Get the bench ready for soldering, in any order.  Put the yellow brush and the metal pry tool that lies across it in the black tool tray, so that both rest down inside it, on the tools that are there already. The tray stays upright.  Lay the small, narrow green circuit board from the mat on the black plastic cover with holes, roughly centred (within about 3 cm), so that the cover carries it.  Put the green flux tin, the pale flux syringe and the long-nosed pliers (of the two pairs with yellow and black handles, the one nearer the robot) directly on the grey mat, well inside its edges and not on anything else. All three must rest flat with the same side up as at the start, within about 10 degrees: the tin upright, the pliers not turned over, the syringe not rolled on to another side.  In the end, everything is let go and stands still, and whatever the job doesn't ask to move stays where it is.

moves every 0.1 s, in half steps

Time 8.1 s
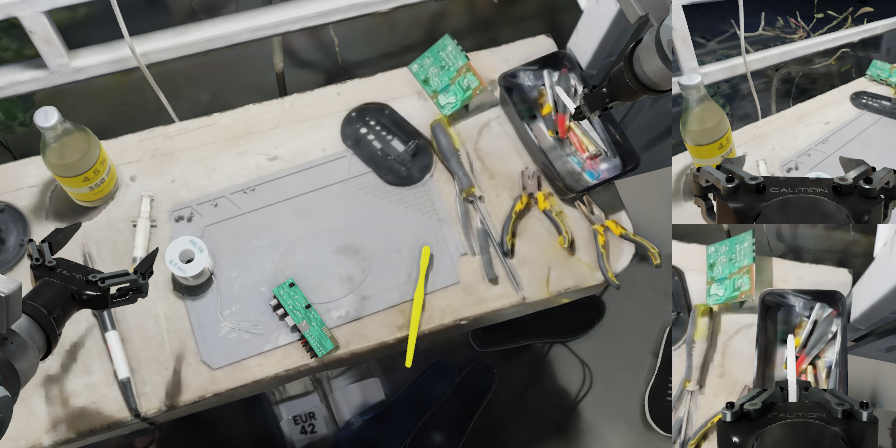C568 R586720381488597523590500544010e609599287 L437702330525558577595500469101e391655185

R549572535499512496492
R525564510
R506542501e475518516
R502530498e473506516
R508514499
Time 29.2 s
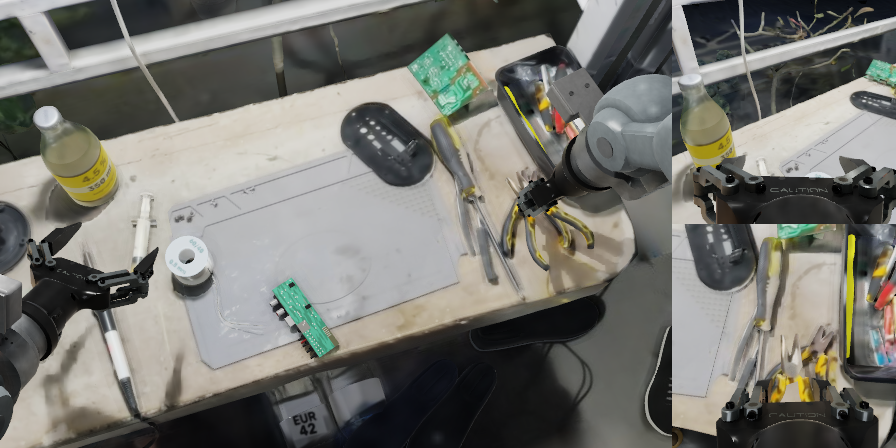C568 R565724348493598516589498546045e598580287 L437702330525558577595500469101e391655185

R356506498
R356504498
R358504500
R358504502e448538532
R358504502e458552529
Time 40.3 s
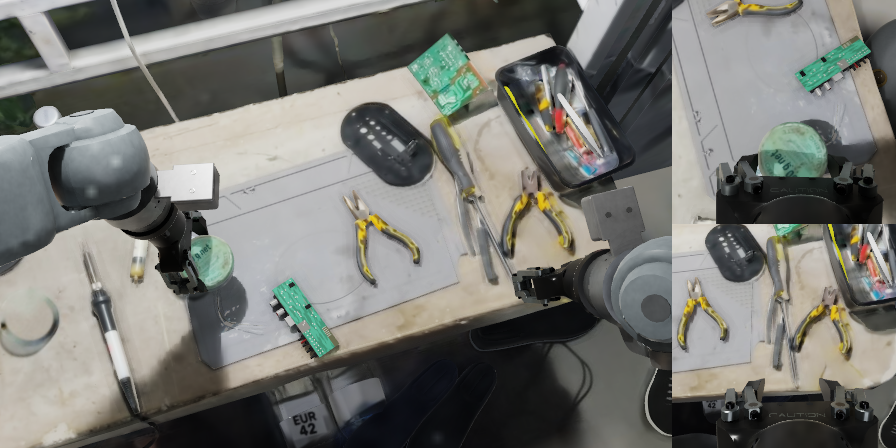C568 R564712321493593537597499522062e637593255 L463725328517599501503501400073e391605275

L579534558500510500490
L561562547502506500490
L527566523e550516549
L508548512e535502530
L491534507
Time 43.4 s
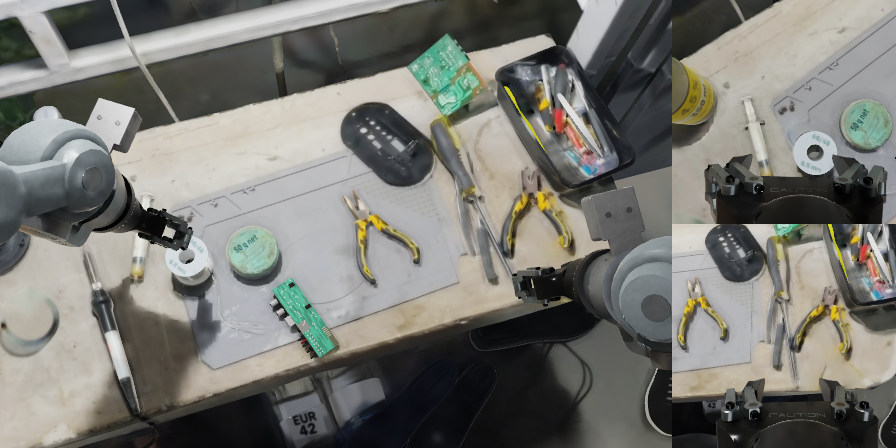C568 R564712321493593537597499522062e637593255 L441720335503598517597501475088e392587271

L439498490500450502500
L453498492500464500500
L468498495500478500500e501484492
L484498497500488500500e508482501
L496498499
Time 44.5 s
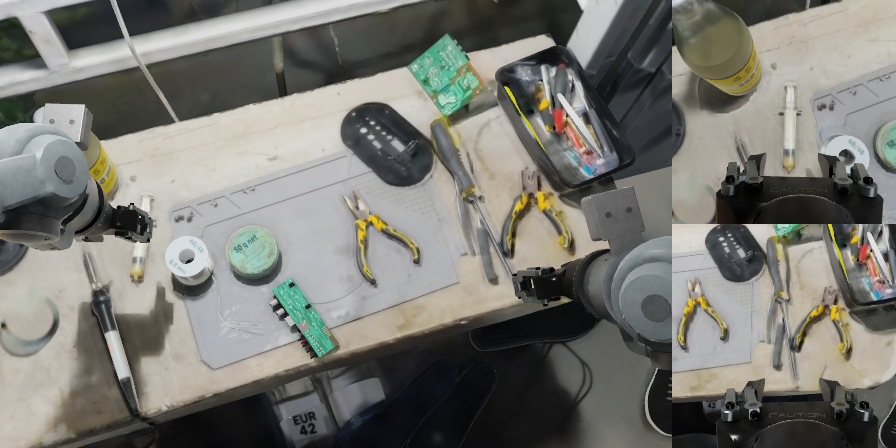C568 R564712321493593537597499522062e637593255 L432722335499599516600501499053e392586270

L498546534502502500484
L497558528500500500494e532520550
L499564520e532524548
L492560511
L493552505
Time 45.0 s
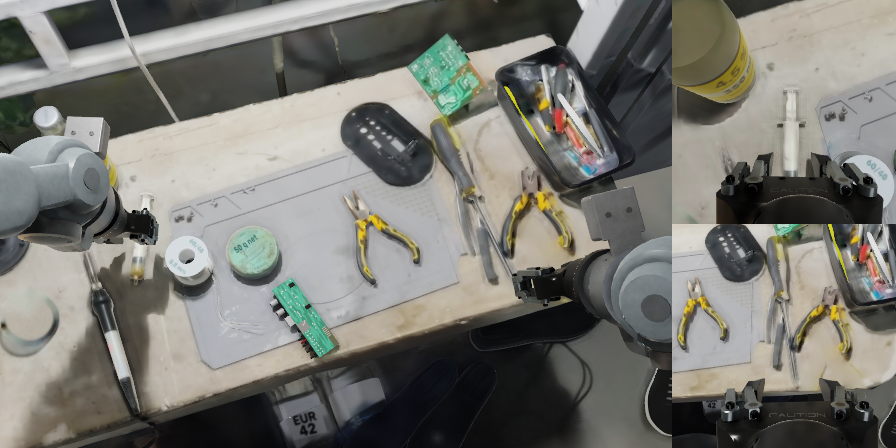C568 R564712321493593537597499522062e637593255 L432737340499599516600501499043e398592280

L499534506
L499524504
L501510504
hold
hold
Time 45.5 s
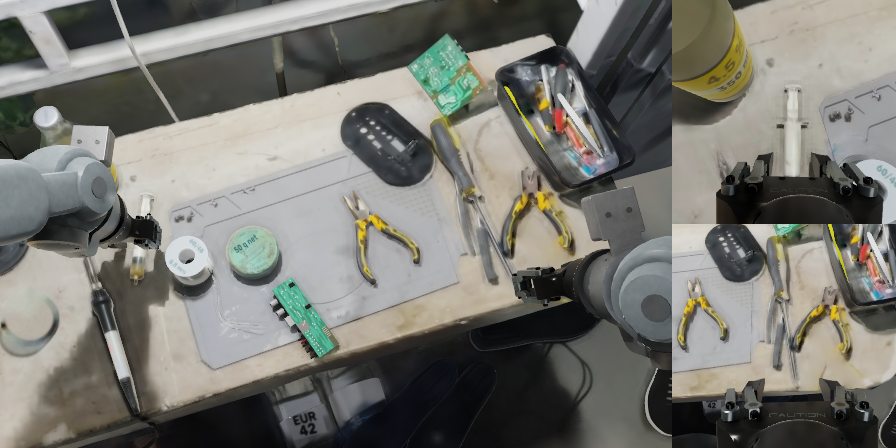C568 R564712321493593537597499522062e637593255 L432741340499599516600501499043e399595282

hold
L500500502502500500460
L500500502502500500460
L500500498500500500471
L500500498498500500473
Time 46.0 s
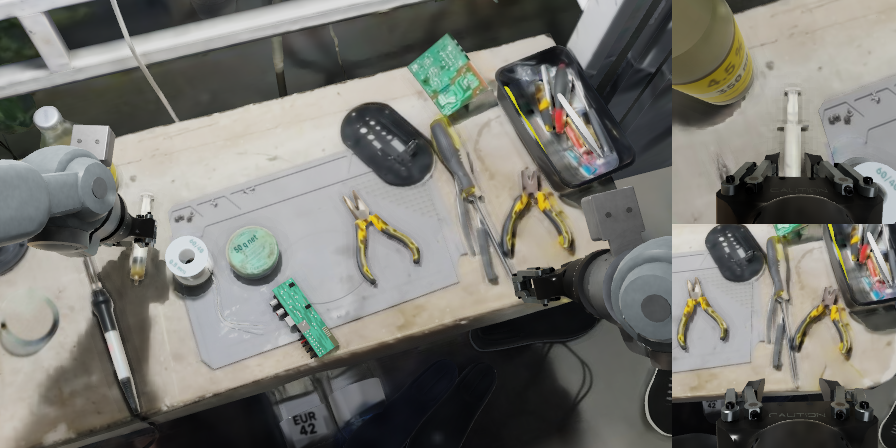C568 R564712321493593537597499522062e637593255 L432741341499599517600501499029e399595282

L500502498498500500473
L498502498500500500473
L500482498
L501464496
L500442500
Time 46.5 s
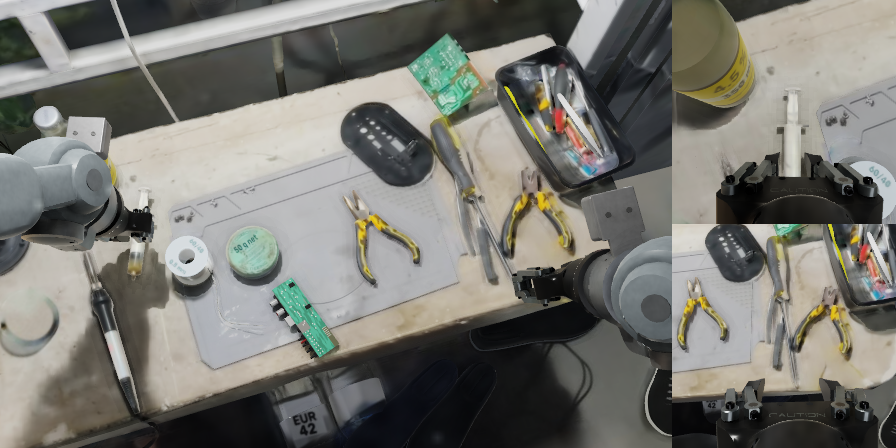C568 R564712321493593537597499522062e637593255 L432735341499599517600501498029e398592280

L499432496
L503446496
L503466494
L499486492
L498496498e506490503
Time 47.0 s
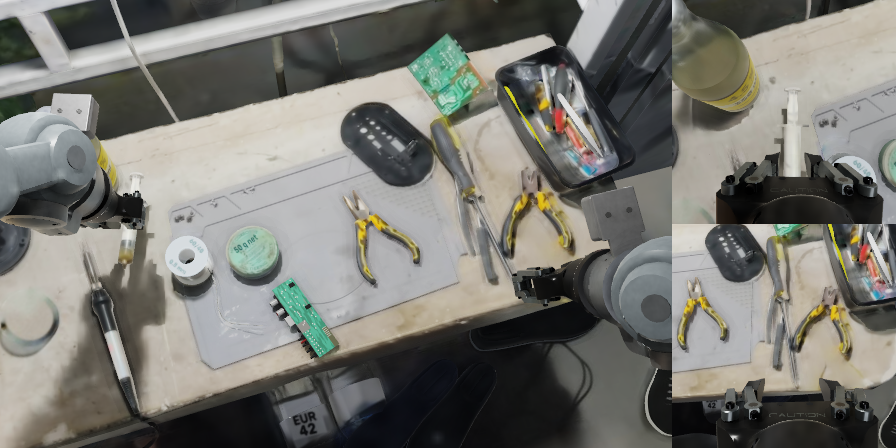C568 R564712321493593537597499522062e637593255 L432725341499599517600501499029e396587275

L499502494e507492505
hold
hold
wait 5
L518500501
L536500500500498500490
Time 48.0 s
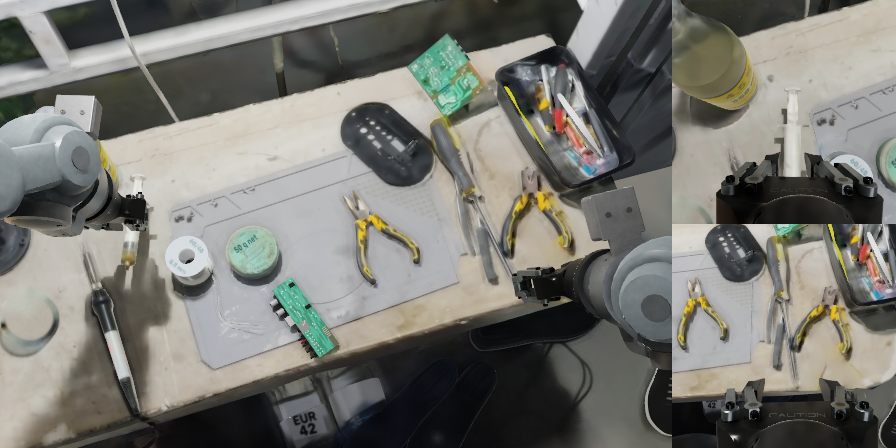C568 R564712321493593537597499522062e637593255 L433725341499599517600501499029e397585276

L575502499500496502490
L604504497500494502490
L625504495498494500490
L625504495498490500490e539538547
L626502499500490500490e535552545
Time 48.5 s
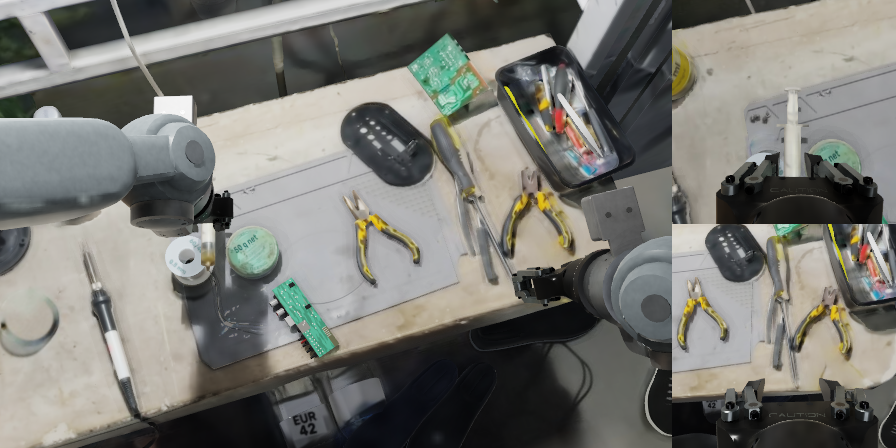C568 R564712321493593537597499522062e637593255 L462726340496599516600502508029e410590289

L630502498500490498490
L632500502500492498490
L627502503500492498490e532604538
L605530504500492498490
L582556506
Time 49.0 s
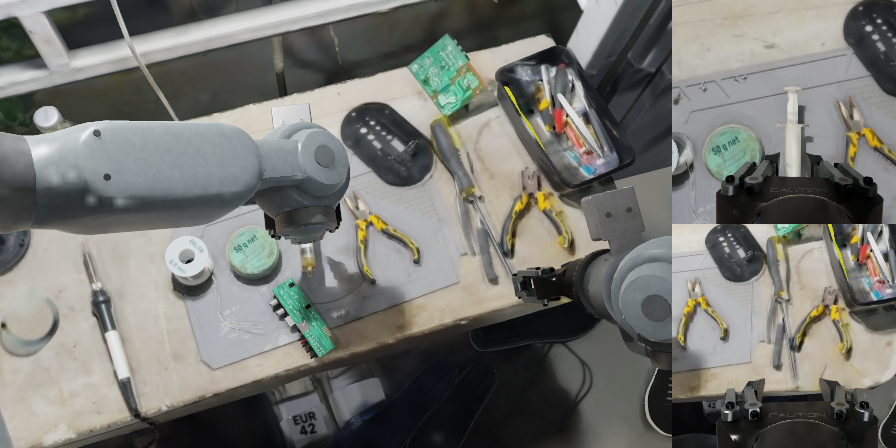C568 R564712321493593537597499522062e637593255 L492730339496599516599501515029e421609300

L536560504e526576515
L509550506e496576497
L495534503
L497520506
L499510506e493526495
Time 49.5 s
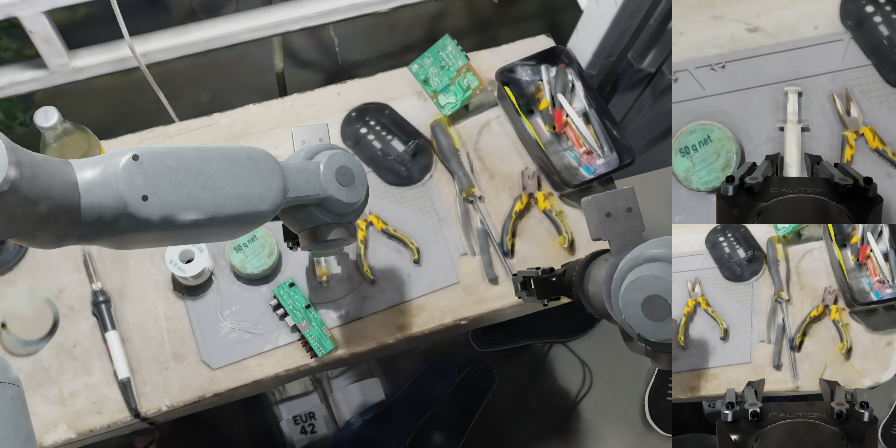C568 R564712321493593537597499522062e637593255 L495740340496599516599501515028e424621301

L500506502e493524495
hold
hold
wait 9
L498500502500498500517
L498500502500498500517
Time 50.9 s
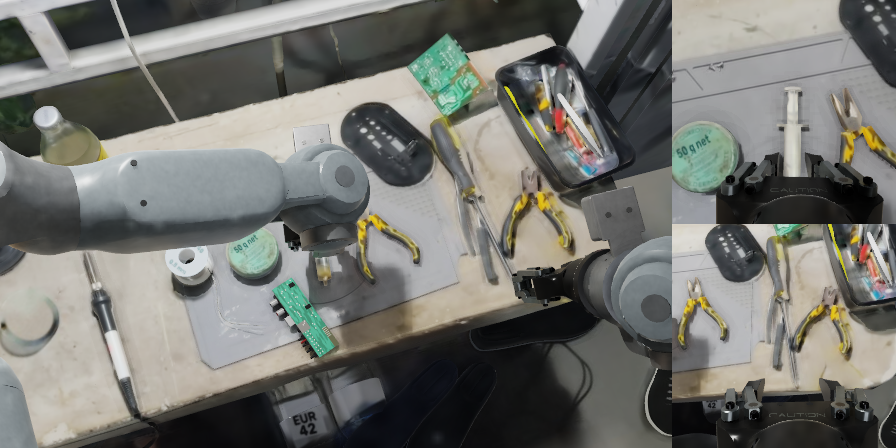C568 R564712321493593537597499522062e637593255 L496740340496599516599501516035e423623300

L498500502500498500515
L498500500500500500505e495512495
Le495512495
hold
hold
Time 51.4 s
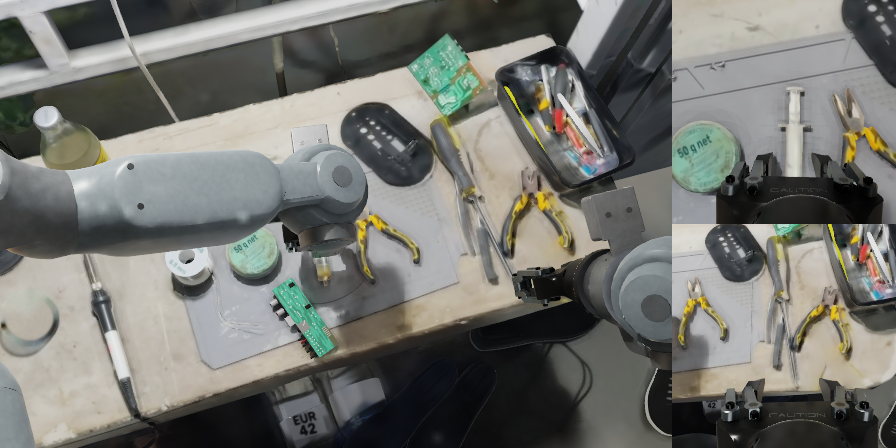C568 R564712321493593537597499522062e637593255 L495740340496599516599501516044e422624300

hold
hold
L500474500500500500514
L500452500500500500514
L504422478504486501510
L500410451504472501500e472488487
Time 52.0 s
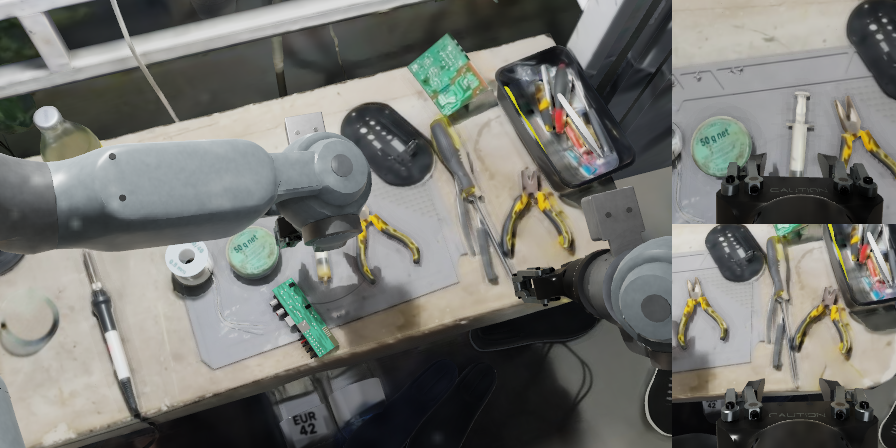C568 R564712321493593537597499522062e637593255 L494729338493598517597503525058e420621299

L507434412504464501500e476508486
L505466387506456501500
L505488375504464501500
L505494387504470501500
L502500417502482500500
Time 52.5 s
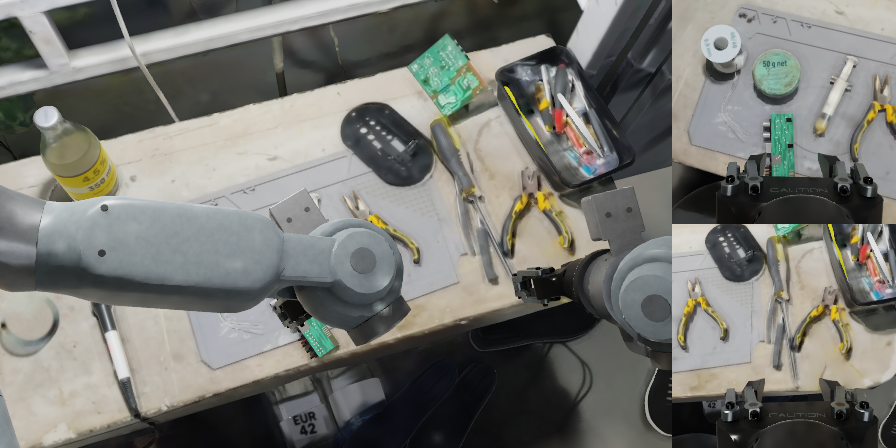C568 R564712321493593537597499522062e637593255 L493721313486597519582501557058e418623298

L502502443500492500500
L500502474
L502502488
hold
hold
L492510509
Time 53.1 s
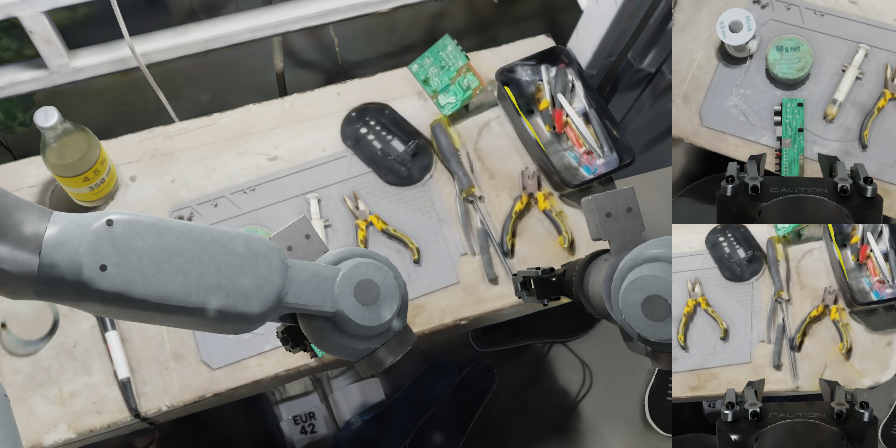C568 R564712321493593537597499522062e637593255 L493721308485597518580501559058e419624298

L484520520
L474550534
L471574540
L476574524
L488558512
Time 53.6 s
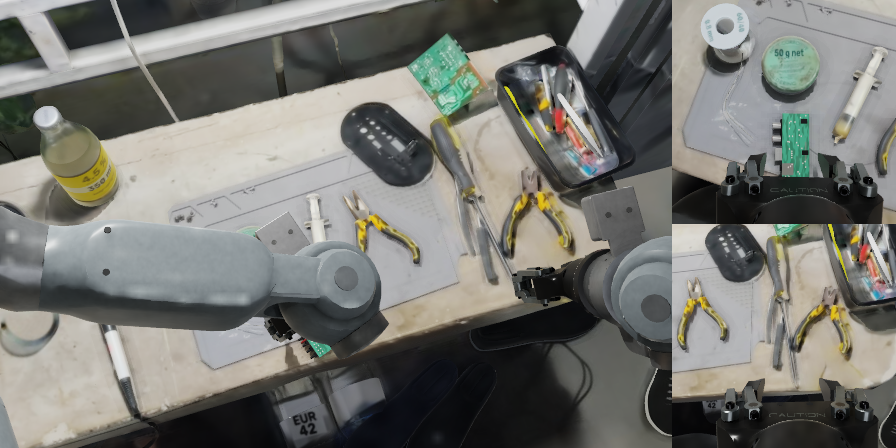C568 R564712321493593537597499522062e637593255 L489735314485597518581501559058e416630296

L497540504
L500526502
L501512504
L500506502
hold
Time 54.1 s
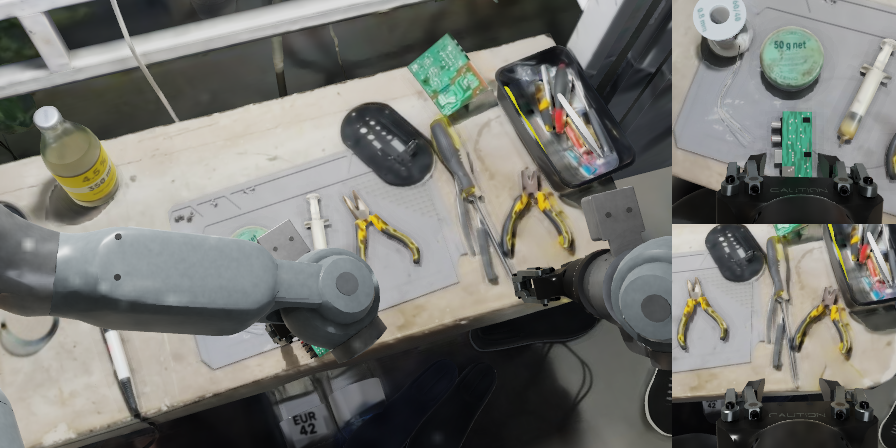C568 R564712321493593537597499522062e637593255 L488740314485597518581501559058e417633296

hold
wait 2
L500500502500498500460
L500500502500498500460
L502500500500500500460
L502500500500500500462
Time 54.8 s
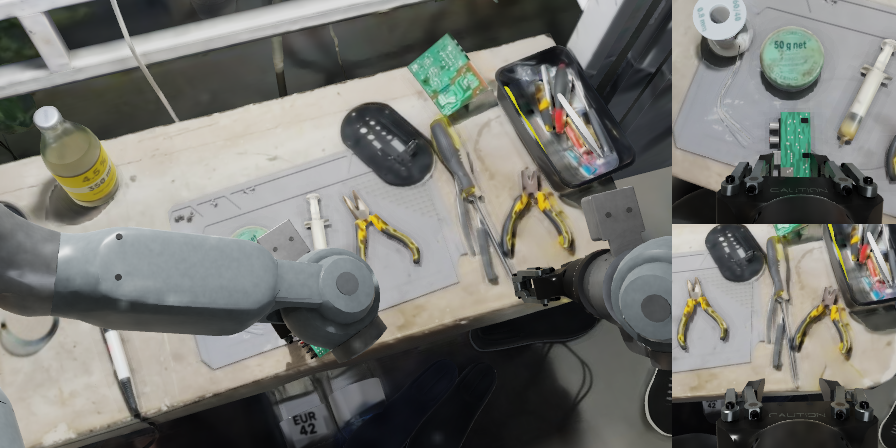C568 R564712321493593537597499522062e637593255 L488740314485597518580501560040e417632296

L500500500500500500462
L500500500500500500462
L500464500
L500430500
L505420505
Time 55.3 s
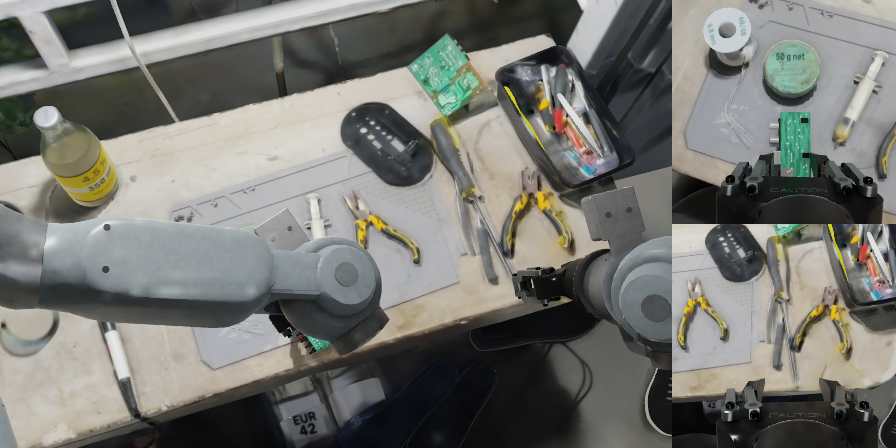C568 R564712321493593537597499522062e637593255 L488731314484597518580502560040e416628296

L502434498
L500464498
L502486498
hold
hold
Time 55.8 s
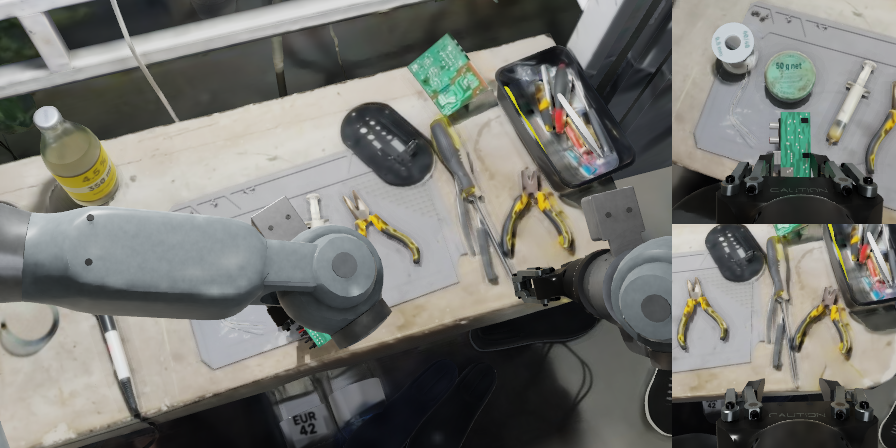C568 R564712321493593537597499522062e637593255 L488725314485597518580501560040e415624296

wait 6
L509500520500502500490
L518502540500506500490
L536502585500514500490
L549502616500520500490
L554500637504522499490
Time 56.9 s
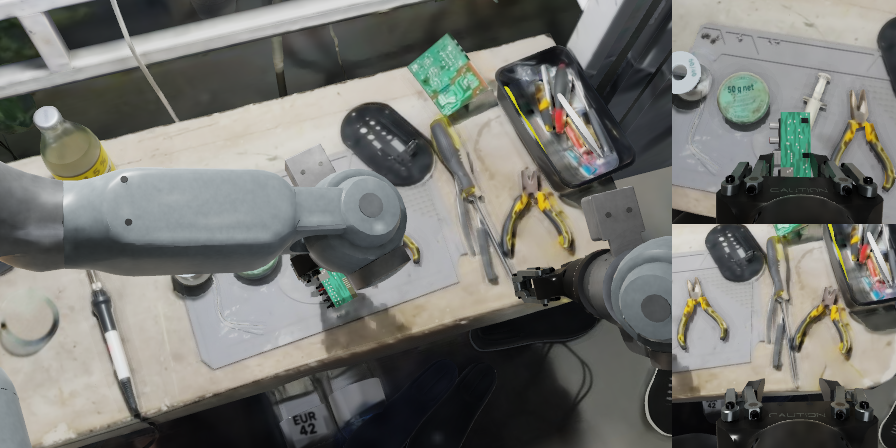C568 R564712321493593537597499522062e637593255 L497725331488597519588502547040e423624300

L554502637502526500490
L552502635502528500490
L553500639502526500490e569516522
L549502638502524500490e576524519
L552506637502524498490
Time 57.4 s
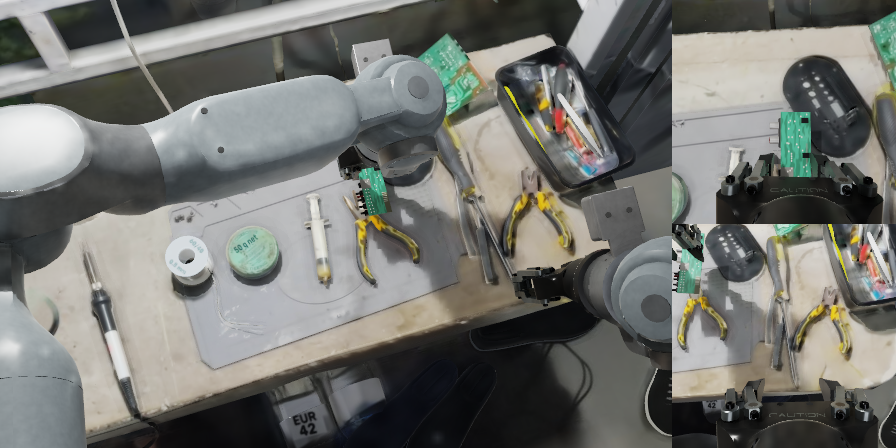C568 R564712321493593537597499522062e637593255 L513725365494597522598501520040e441627306

L543522627502518500490
L539540616502512500490
L517556568e576550497
L493560531e540550491
L495548505
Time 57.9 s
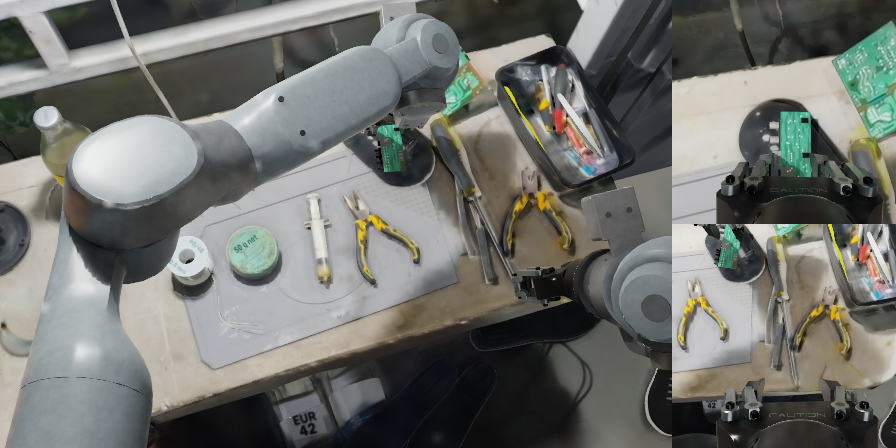C568 R564712321493593537597499522062e637593255 L520736383496597524599501512040e458635306

L500528502
L497514504
L498508500
hold
hold
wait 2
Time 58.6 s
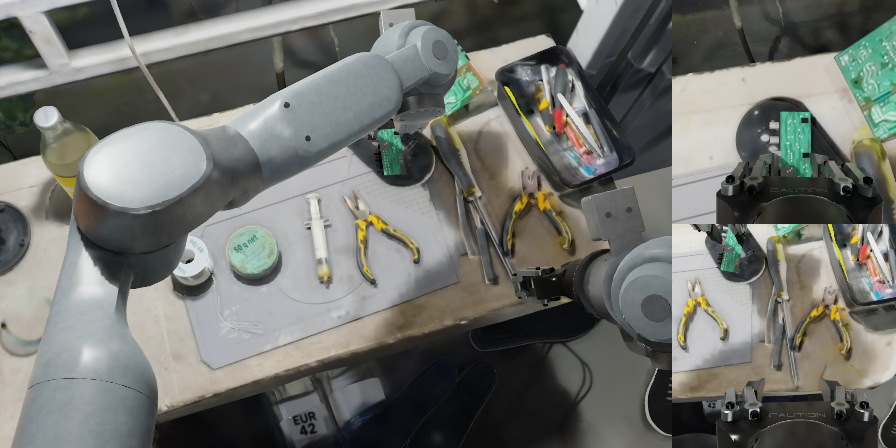C568 R564712321493593537597499522062e637593255 L520738383496597524599501512040e460636306

hold
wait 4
L500500500500500500515
L500500500500500500515
L500500500500500500513
hold
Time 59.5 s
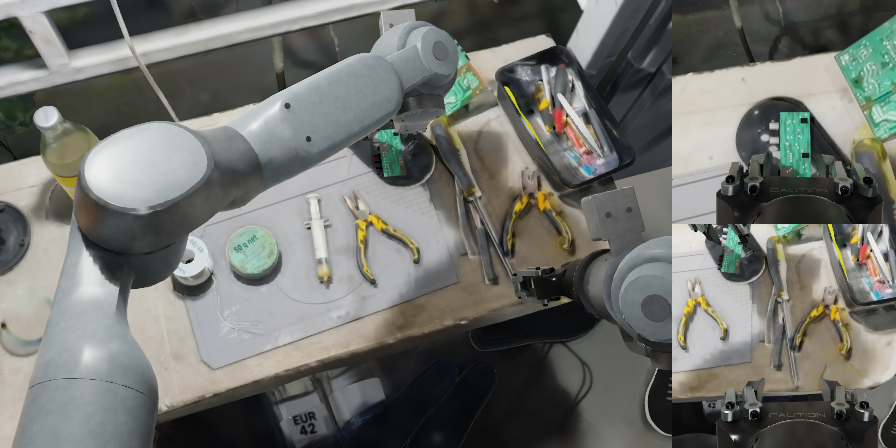C568 R564712321493593537597499522062e637593255 L520739383496597524599501512053e459636306

L500476500
L498454500
L490418486504510501500
L479400466506520499500
L466412437511530498500
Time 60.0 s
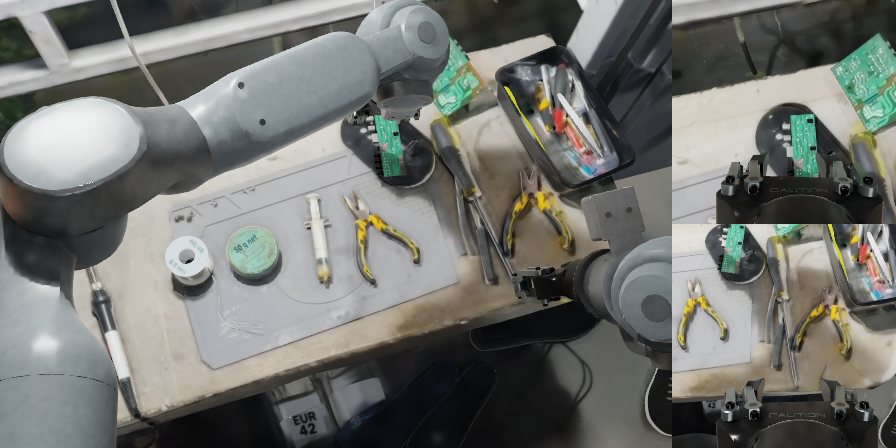C568 R564712321493593537597499522062e637593255 L515722380498596528600501504053e446627306

L456434415513538498500
L454458401510538500500
L455464405510532500500
L470478428506522499500
L482484450502512498500e457464480
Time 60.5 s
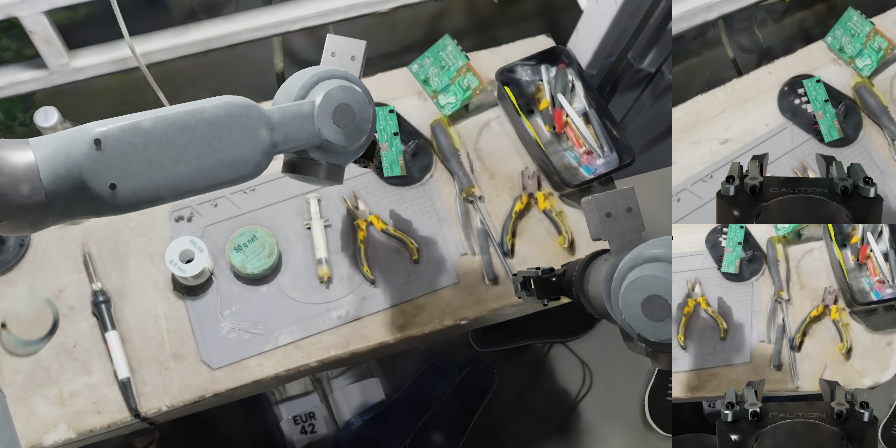C568 R564712321493593537597499522062e637593255 L504713361506593536598501480053e419619299

L494490477502506498500e483470493
L497494493
L499502496
hold
hold
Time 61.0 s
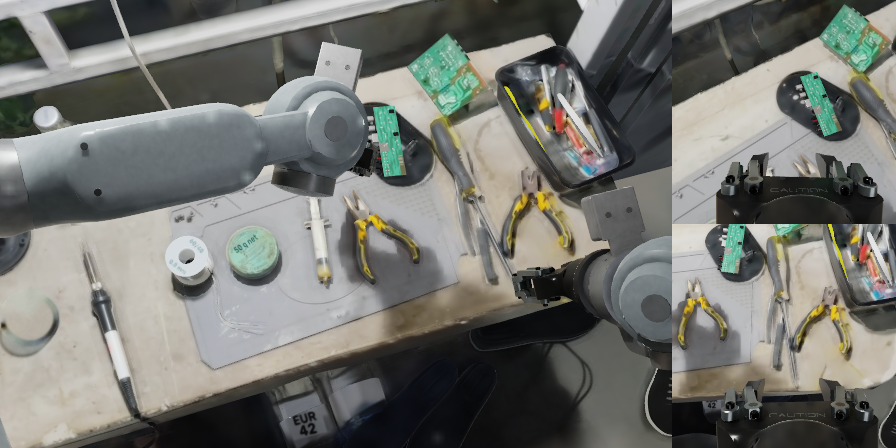C568 R564712321493593537597499522062e637593255 L503712359507593536598501478053e417616298

hold
hold
hold
hold
hold
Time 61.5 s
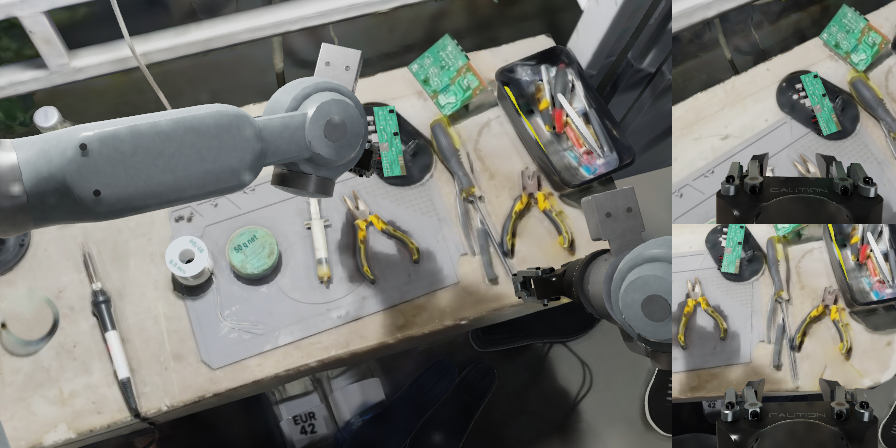C568 R564712321493593537597499522062e637593255 L503712359507593536597501478053e417616298

hold
hold
hold
hold
hold
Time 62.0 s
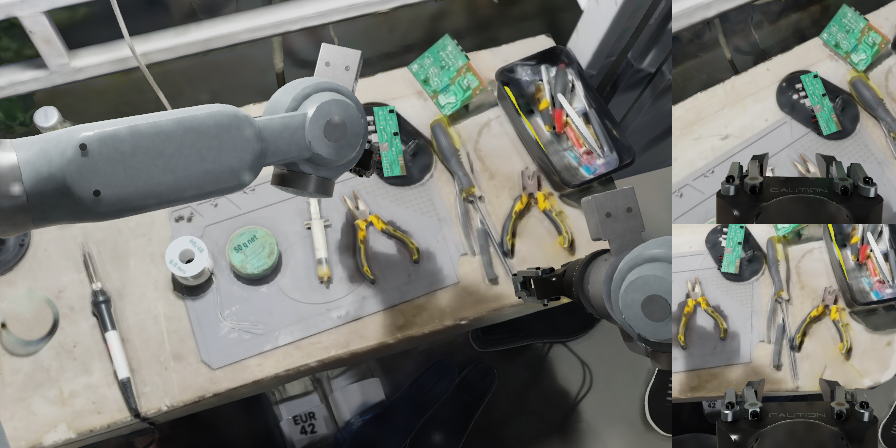C568 R564712321493593537597499522062e637593255 L503712359507593536597501478053e417616298

done
